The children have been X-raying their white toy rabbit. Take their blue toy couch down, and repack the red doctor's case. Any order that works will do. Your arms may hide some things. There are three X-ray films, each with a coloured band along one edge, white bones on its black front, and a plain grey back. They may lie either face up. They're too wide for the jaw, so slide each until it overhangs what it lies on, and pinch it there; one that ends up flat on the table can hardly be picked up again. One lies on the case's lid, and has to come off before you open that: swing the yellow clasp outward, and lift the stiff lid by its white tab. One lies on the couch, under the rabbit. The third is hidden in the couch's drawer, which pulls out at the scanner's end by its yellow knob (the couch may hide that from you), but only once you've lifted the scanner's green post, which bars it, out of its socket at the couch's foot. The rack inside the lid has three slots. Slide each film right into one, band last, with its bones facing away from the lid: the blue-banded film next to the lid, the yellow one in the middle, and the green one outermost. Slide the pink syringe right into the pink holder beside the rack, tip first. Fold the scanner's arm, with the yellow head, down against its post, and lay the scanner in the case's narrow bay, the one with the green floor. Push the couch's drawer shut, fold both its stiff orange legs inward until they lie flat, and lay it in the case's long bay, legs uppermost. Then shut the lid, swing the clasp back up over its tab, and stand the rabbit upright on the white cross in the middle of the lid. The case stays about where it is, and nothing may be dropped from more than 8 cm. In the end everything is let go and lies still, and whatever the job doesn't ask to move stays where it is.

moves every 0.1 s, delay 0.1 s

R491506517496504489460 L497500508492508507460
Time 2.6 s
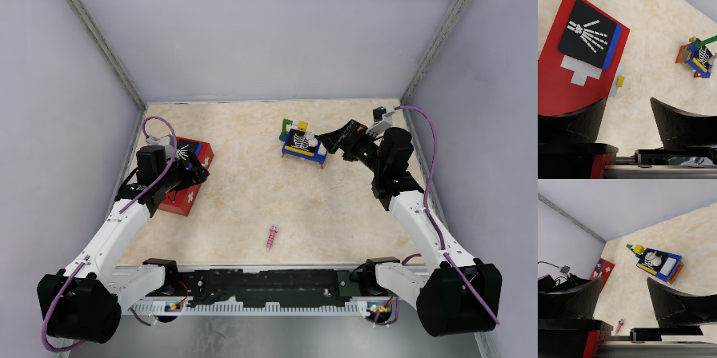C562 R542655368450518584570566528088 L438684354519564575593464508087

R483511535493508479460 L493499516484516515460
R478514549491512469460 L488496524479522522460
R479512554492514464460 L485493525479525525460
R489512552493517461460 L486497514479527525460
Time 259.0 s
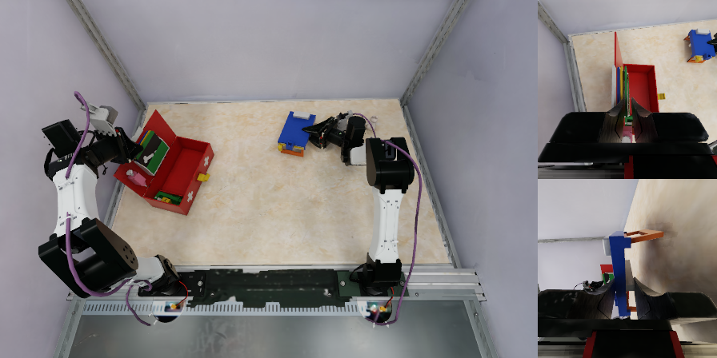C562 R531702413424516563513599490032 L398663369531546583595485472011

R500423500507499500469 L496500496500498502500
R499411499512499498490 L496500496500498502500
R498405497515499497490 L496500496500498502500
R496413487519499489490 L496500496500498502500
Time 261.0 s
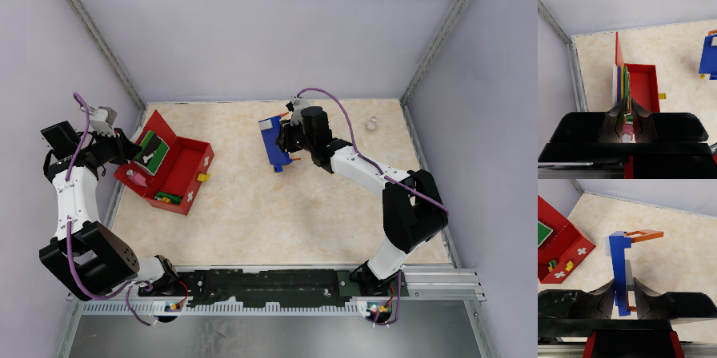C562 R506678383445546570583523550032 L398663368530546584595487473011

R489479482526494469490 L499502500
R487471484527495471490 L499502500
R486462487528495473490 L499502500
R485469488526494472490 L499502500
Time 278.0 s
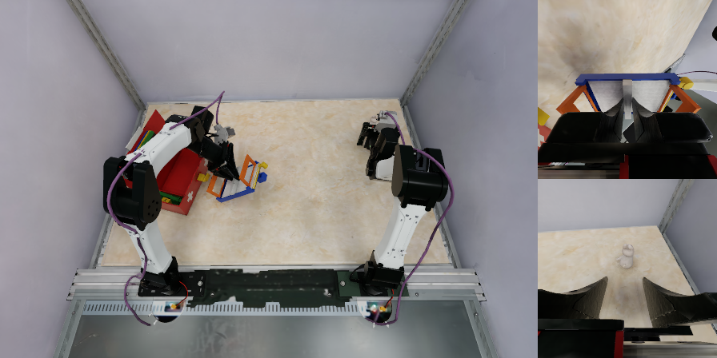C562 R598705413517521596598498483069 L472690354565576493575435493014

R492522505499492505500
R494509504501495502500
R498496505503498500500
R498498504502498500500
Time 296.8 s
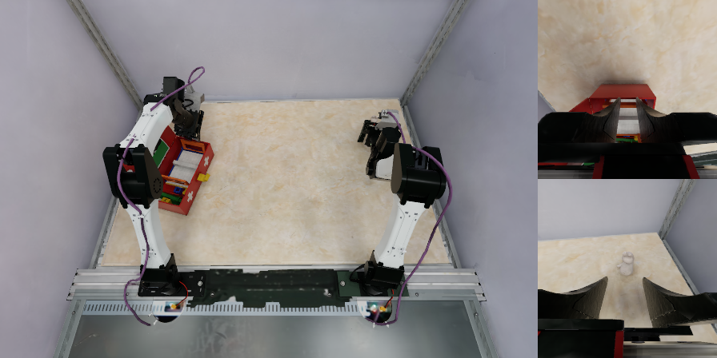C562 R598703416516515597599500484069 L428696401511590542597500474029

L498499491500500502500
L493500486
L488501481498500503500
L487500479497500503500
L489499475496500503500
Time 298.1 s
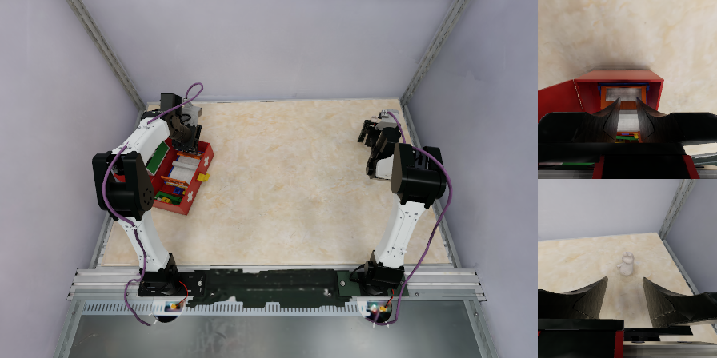C562 R598703416516515597599500484069 L426702389510590542597501475029

L491518492497501502500
L492526491495501502500
L492522490495501502500
L492519490494501502500
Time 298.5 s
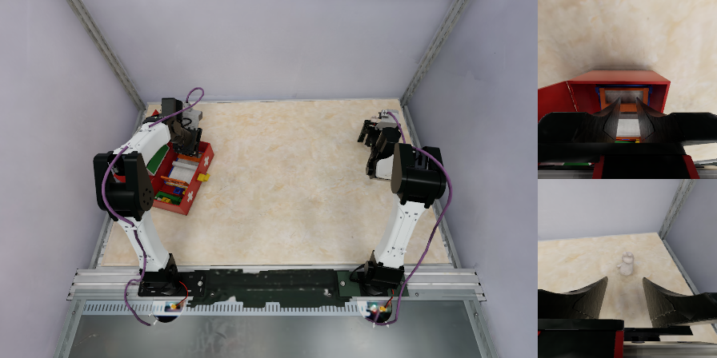C562 R598703416516515597599500484069 L426706389510590543597501475029

L492516489493501502500
L493515488493501502500
L494490489496502501500
L496466490499502499500
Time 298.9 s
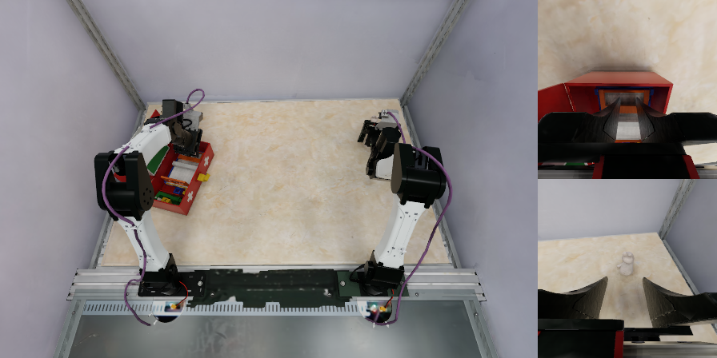C562 R598703416516515597599500484069 L426707390510589544597501475029

L496453488500502499500
L495442487501502499500
L494445478503502499500
L493455470503503498500
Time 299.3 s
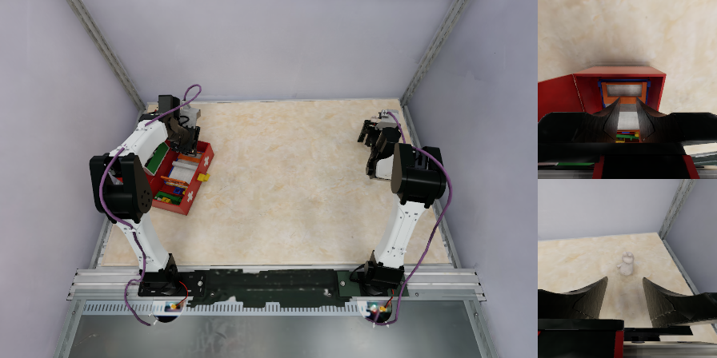C562 R598703416516515597599500484069 L425699388511590543597500475029

L490470461507503498500
L488483456509503497500
L487492455512502497500
L487489464516503497500
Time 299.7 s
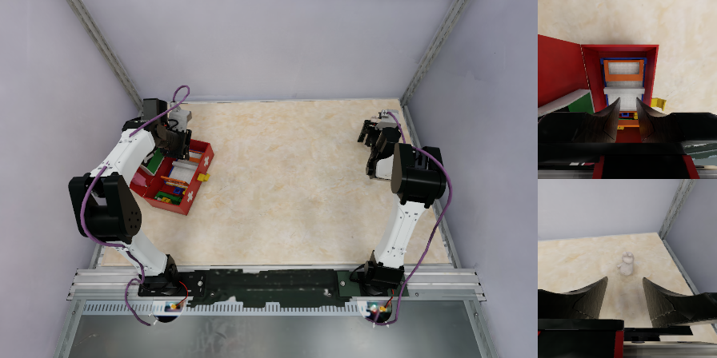C562 R598703416516515597599500484069 L422692375513587547597499475029

L488487469519503497500
L489486471520504497500
L490487470519504497500
L490489470519505497500
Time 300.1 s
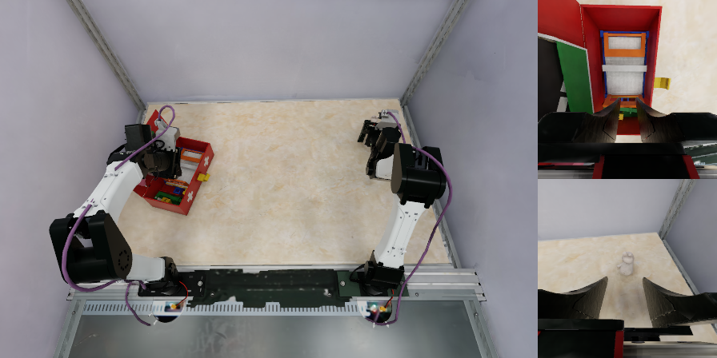C562 R598703416516515597599500484069 L418692361515580558597499477029

L493497480515505498500
L497506489512505499500
L501506500508505500500
L502503504506505500500
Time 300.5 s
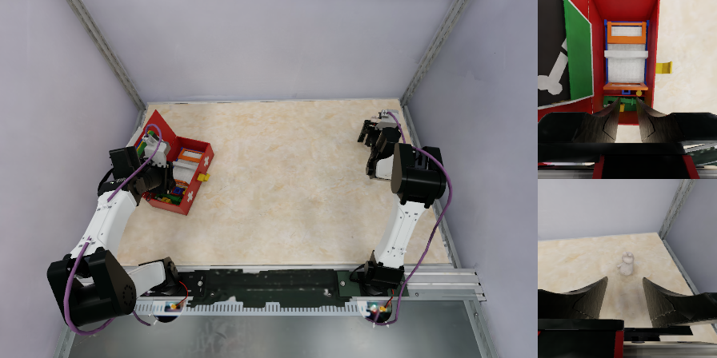C562 R598703416516515597599500484069 L416693352517573567597499476029

L500495506505504500500
L499493507505503501500
L499495504504503501500
L499495504503503501500
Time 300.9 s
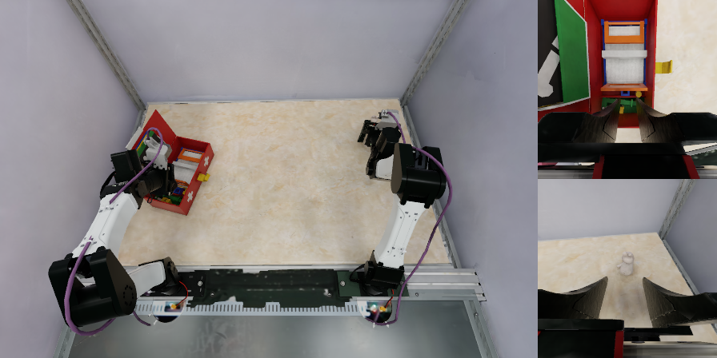C562 R598703416516515597599500484069 L416694353518571568597499475029

L500496503503503501500
L500496502503502500500
L500496502502502500500
L500497502502502500500
L500497502502502500500
L500497502502502500500
L500497502502502500500
L500497502502502500500
L500497502502502500500
L500497502
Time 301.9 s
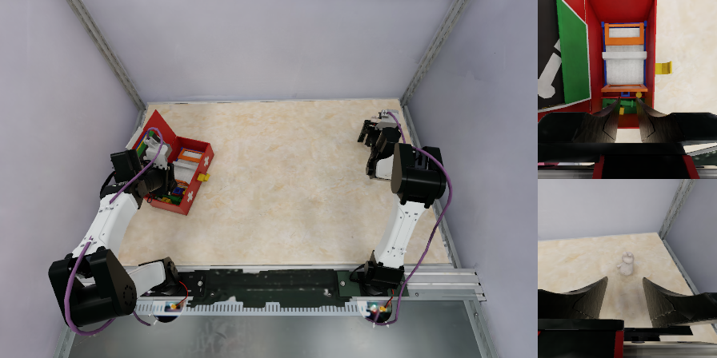C562 R598703416516515597599500484069 L416694353519570569597500474029

L499497502
L499498501
L499498501
hold
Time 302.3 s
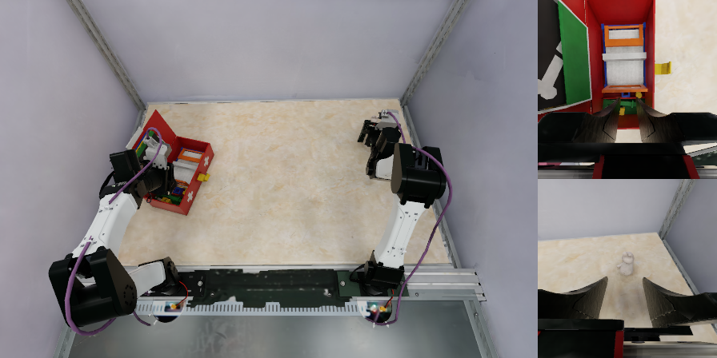C562 R598703416516515597599500484069 L416693353519570569596500473029

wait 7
L500510502499500500500
L501521502498500500500
L501521502
L502521499496500499500
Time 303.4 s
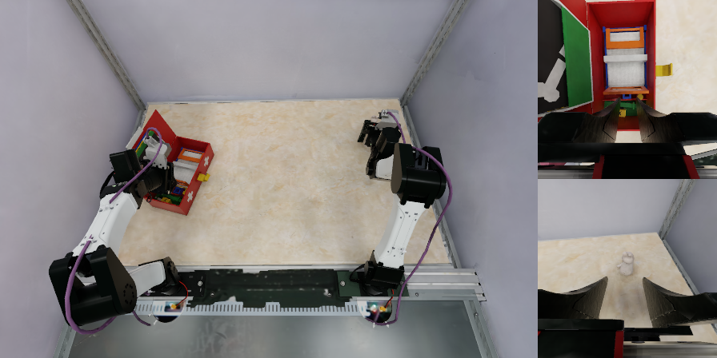C562 R598703416516515597599500484069 L416694354519569570596501473029

L502504508498499500500
L503491518501499501500
L505490519499498501500
L506490519497498501500
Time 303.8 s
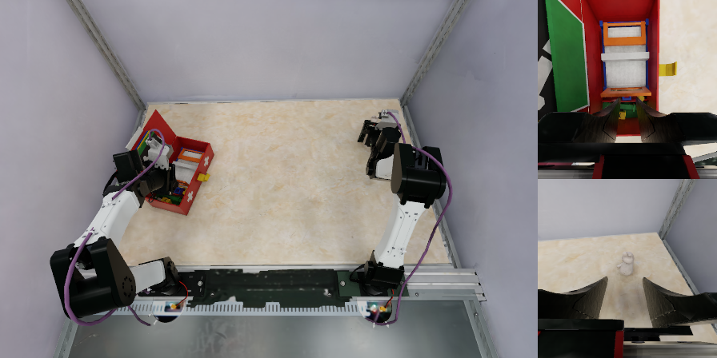C562 R598703416516515597599500484069 L416696356520570568596500472029

L506495517494498502500
L506500515491497502500
L506505514488497502500
L506508512487497503500
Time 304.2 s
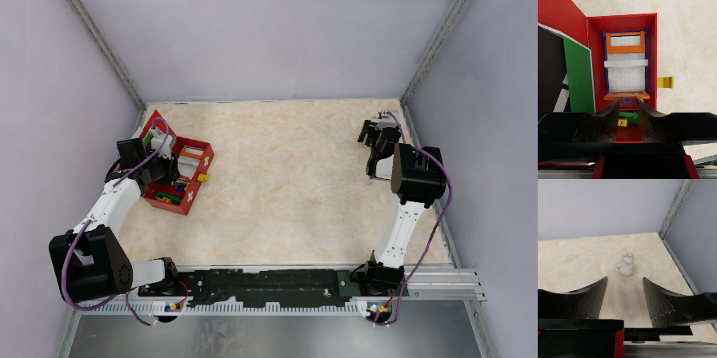C562 R598703416516515597599500484069 L417693362519571567596501471029

L505510511486497503500
L505512510486497503500
L505514508485497503500
L504516507484497504500
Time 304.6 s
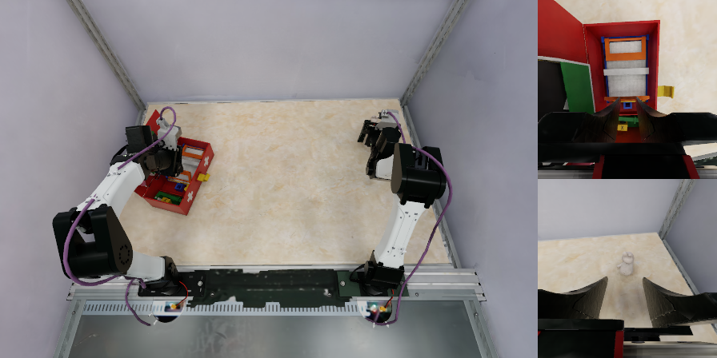C562 R598703416516515597599500484069 L419694368517577561596501471029

L504518504483497505500
L504520503483497505500
L503522500483497505500
L503523498483497505500
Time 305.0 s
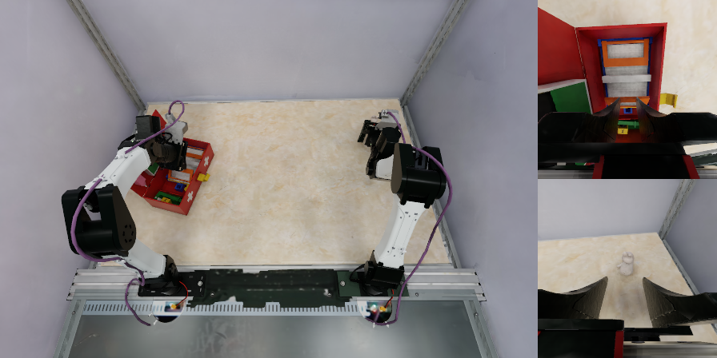C562 R598703416516515597599500484069 L420698373515584552596501471030

L502524495483497505500
L502524492483497505500
L501529487486497504500
L500533483488497504500
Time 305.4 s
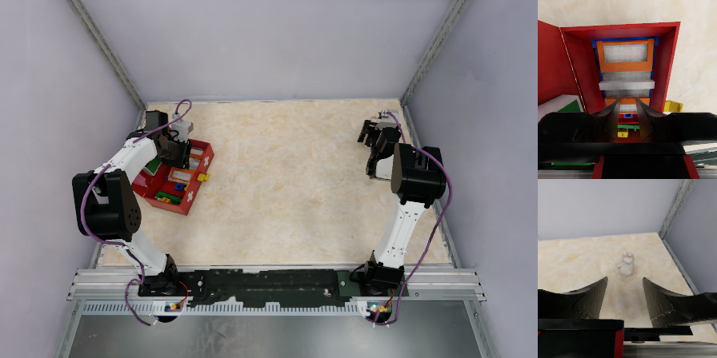C562 R598703416516515597599500484069 L420703375512589543596500472030

L500527482490497503500
L501524483491498503500
L501524483491498503500
L501524483491498503500
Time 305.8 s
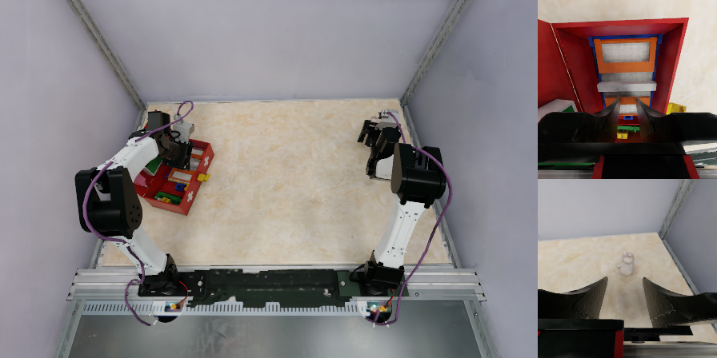C562 R598703416516515597599500484069 L420705375512590542596500472030

L501500485494498503500
L501476488496498503500
L501461487497498502500
L501448488498498502500
L504444490501499500500
L506449488500499499500
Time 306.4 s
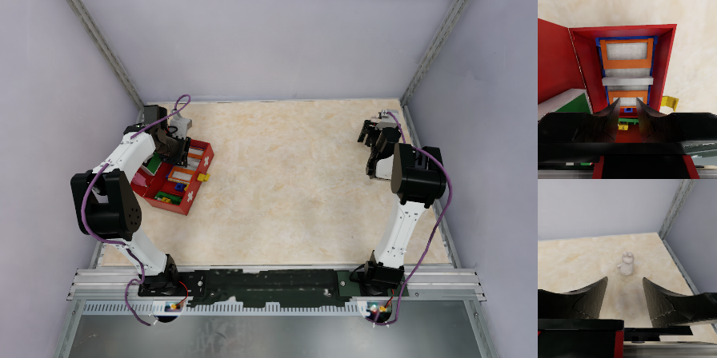C562 R598703416516515597599500484069 L420696375511590542596501472030

L507463485498499498500
L507472484496499498500
L507479485496499498500
L506481487497499499500
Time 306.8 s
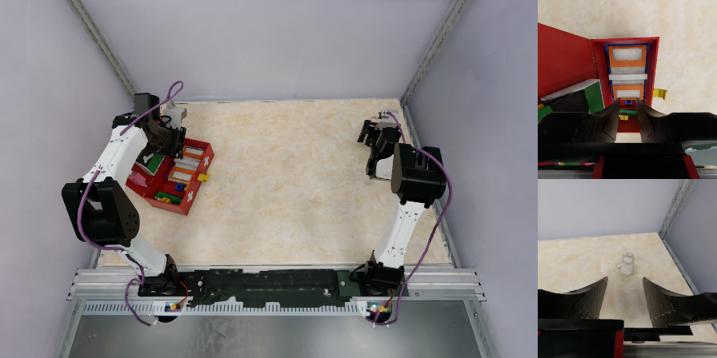C562 R598703416516515597599500484069 L420685374511589544596501472030

L506485489
L505487490
L503496491497499500500
L501503492496498500500
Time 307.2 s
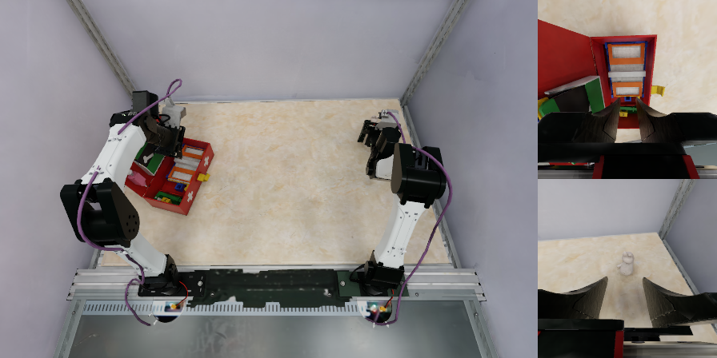C562 R598703416516515597599500484069 L420683373512589543596501472030

L501503492497498500500
L502503492497499500500
L503502492497499500500
L503503492497499500500
L503502492497499500500
L503502492497499500500
L503502492497499500500
L503502492497499500500
L503503492497499500500
L502502492497499500500
L501503492497499501500
L501502492497499501500
L501503492497499501500
R505506507 L501502492497499501500
R509513514500501500500 L501502492497499501500
R511517521 L501502492497499501500
R511519525 L501502492497499501500
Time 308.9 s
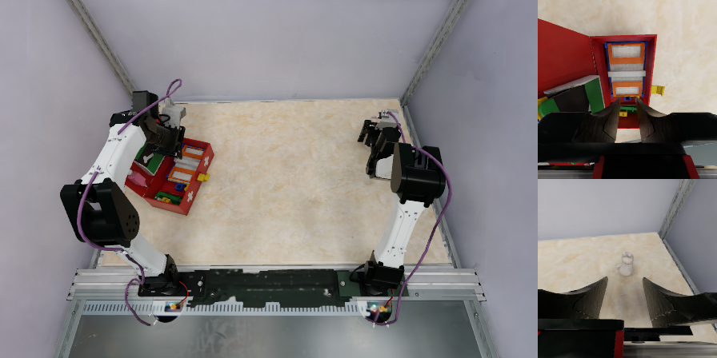C562 R599704417516516597599500483069 L420683373512589543596501473030

R509518525499501500500 L501502492497499501500
R507516525 L501502493497499501500
R506514526 L501501495
R506515525 L500500497
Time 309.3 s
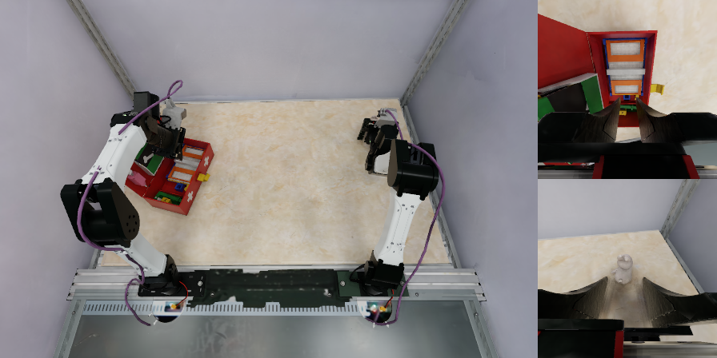C562 R601710424517516597598500483069 L421684372511590541596500473030

R505512517
R503508510
R500501505
R499496506502499500500
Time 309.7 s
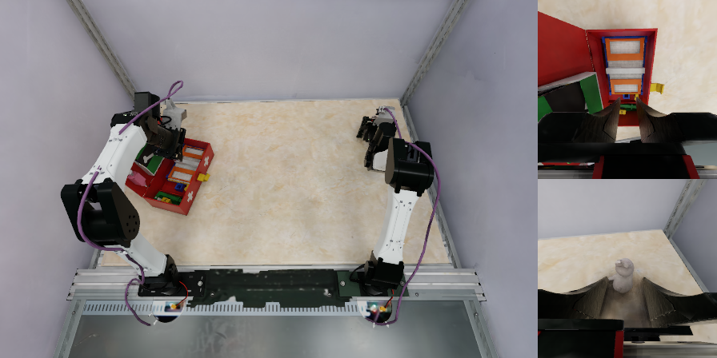C562 R602713429517517597598500483069 L421684371511591540596500474030

R499496506
R499496506
R500496506
R500496506
R499497505
R499499504
